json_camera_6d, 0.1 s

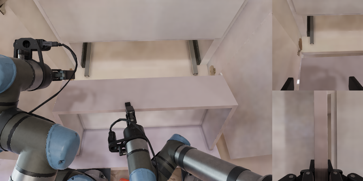R -33 67 772, -19 -67 71, -2 -72 -69, 20. L -266 -53 647, 1 -10 100, 100 -1 -1, 88. Camera 1170, -1 -39 -92
{"right": {"position": [-0.033, 0.067, 0.772], "rotation": [-0.981, 0.149, -0.127, -0.021, -0.725, -0.688], "gripper": 0.020}, "left": {"position": [-0.266, -0.053, 0.647], "rotation": [-0.014, -0.995, -0.096, 1.000, -0.013, -0.011], "gripper": 0.088}}

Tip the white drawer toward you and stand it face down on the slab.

{"right": {"position": [-0.032, 0.079, 0.765], "rotation": [-0.982, 0.142, -0.127, -0.010, -0.704, -0.710], "gripper": 0.000}, "left": {"position": [-0.266, -0.053, 0.647], "rotation": [-0.014, -0.995, -0.096, 1.000, -0.013, -0.011], "gripper": 0.088}}
